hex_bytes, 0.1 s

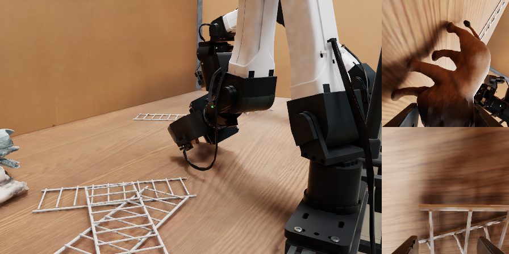R 115 212 1177, 5 100 -4, 61 0 79, 42. L 35 196 796, -18 42 89, -48 -82 30, 40. Camera 243, 0 24 97, 100 0 0

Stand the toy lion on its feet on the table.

7F580480D8067DB80F8AD800800800800800800B8E
